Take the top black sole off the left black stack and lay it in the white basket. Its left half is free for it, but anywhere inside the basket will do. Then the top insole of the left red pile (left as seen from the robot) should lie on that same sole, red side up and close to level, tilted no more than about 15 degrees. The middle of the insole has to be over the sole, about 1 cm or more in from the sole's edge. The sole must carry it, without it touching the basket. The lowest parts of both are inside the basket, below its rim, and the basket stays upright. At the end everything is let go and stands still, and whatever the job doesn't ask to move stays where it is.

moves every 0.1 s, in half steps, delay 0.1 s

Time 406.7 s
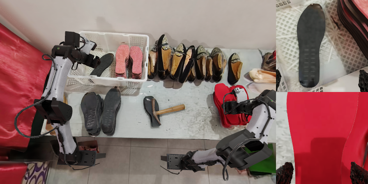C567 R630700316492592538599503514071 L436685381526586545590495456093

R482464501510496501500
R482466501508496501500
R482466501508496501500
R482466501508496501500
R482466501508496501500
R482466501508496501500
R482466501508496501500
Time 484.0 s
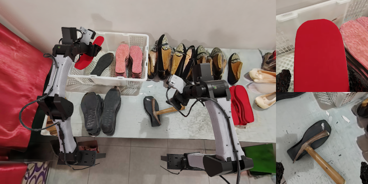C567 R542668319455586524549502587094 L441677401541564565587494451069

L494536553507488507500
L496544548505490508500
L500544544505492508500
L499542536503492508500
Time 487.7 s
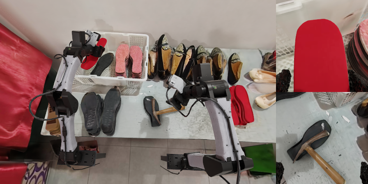C567 R542668319455586524549502587094 L442693410535566566590498456069

L500586506491500507500
L500566506493500507500
L500578504491502507500
L500584504491502507500
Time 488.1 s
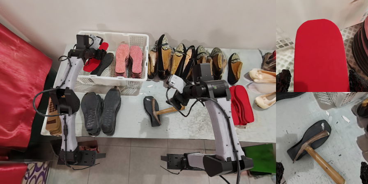C567 R542668319455586524549502587094 L442702410533570564590497456069

L500568504493502507500
L500572502493502507500
L500568500493502507500
L500560500494502506500
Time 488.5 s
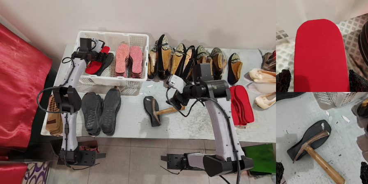C567 R542668319455586524549502587094 L442711411532572561590497457069

L500558498494504506500
L500554496494504506500
L500550496496504506500
L498546496496502504500
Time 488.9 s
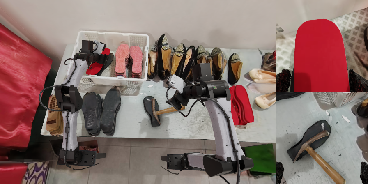C567 R542668319455586524549502587094 L442717411531574560590497457069

L500540496496502504500
L500538498496504504500
L500538496496504504500
L500536496496504504500
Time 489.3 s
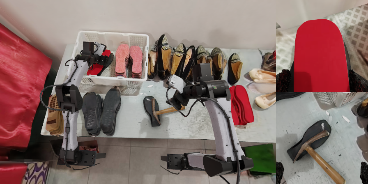C567 R542668319455586524549502587094 L442721411531574560590497457069

L500532494496502504500
L500530494496502504500
L500528494496502504500
L500524494496504504500
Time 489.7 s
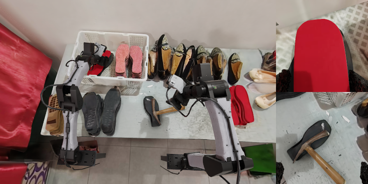C567 R542668319455586524549502587094 L442722411531574560590498457069

L498524494496504504500
L498524494496504504500
L498524494496504504500
L498522494
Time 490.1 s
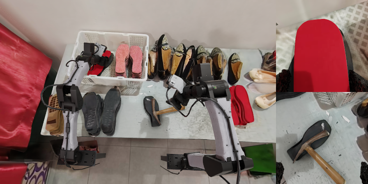C567 R542668319455586524549502587094 L442722411531574560590498457069

L498522494
L498522494
L498520494
L498516494
L498510496
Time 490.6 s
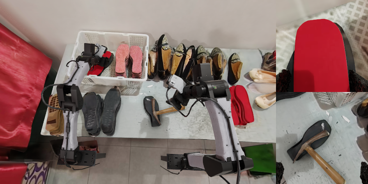C567 R542668319455586524549502587094 L442725411530575558589499455069

L498504498
hold
hold
hold
L498500498498498500524
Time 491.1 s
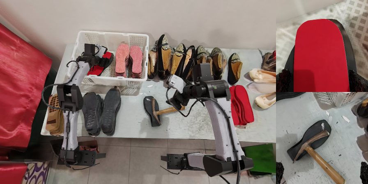C567 R542668319455586524549502587094 L442725411530575558589499455069

L500500498498498500524
L498500498498498500515
hold
hold
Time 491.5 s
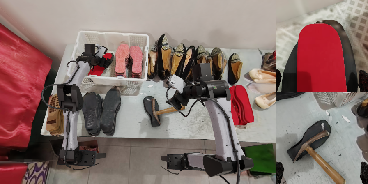C567 R542668319455586524549502587094 L442725411530576558589499455092

hold
L500488498
L500476498500498498500
L498442494
L497408490504500498500
L490372479506500496500
L481342467508500495500
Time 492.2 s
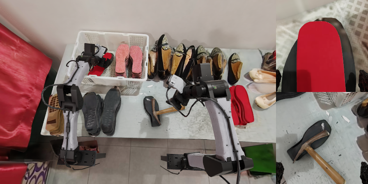C567 R542668319455586524549502587094 L442725409530578556589498455092

L484346473512500495500
L481328461514500495500
L470338446510500495500
L456352421500500498500
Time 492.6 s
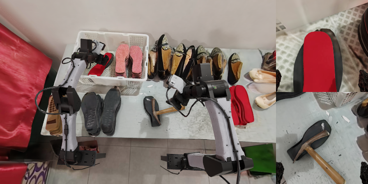C567 R542668319455586524549502587094 L441708406530575559590499455092

L447354410496502498500
L460384429
L464388421496504498500
L465394411494504498500
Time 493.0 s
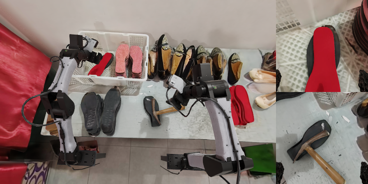C567 R542668319455586524549502587094 L434694398528577558590500457092

L469398408492504499500
L469396416
L477408434
L486424445500504496500
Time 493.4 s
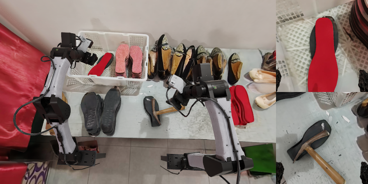C567 R542668319455586524549502587094 L429686389526580555590500457092

L494444456500504496500
L497452464502504496500
L498448472506504496500
L498446474508504495500
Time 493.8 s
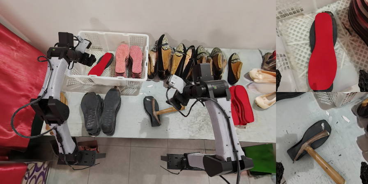C567 R542668319455586524549502587094 L428686387526581552590499456092

L498446474508504495500
L498444476508502495500
L498440478507502493500
L498438478509502493500
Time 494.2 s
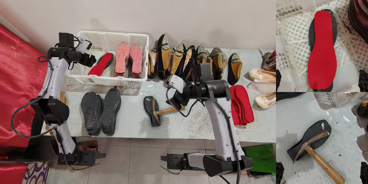C567 R542668319455586524549502587094 L428687386526582551590499456092

L498438478509502493500
L498438478509502493500
L498438478510502495500
L498438478510502495500
L498442480508502495500
L499454482506502496500
L499460484504502496500
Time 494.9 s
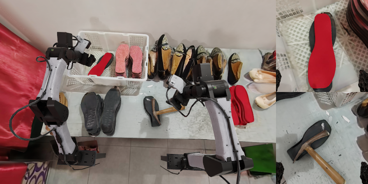C567 R542668319455586524549502587094 L428684386527581553590499456092

L499460484506502496500
L499460484506502496500
L497460486506502498500
L497460486506502498500
L497460486506502498500
L497460486506500498500
L497460486506500498500
L497460486506500498500
L497460486506500498500
L500500500500500500500
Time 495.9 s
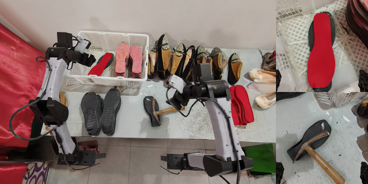C567 R542668319455586524549502587094 L428684385527581552589499455092

L500500500
L500506500
L500504500
L500504500
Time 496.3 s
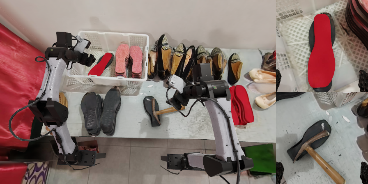C567 R542668319455586524549502587094 L428683385527580553590499455092

L500504500
L500504500
L500504500
L500504500
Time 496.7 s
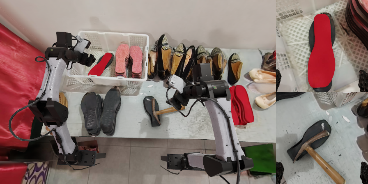C567 R542668319455586524549502587094 L428683385527580553590499455092

L500504500
L500504500
L500504500
L500504500
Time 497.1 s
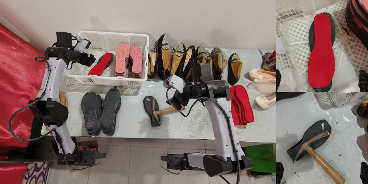C567 R542668319455586524549502587094 L428683385527580553590499455092

L500504500
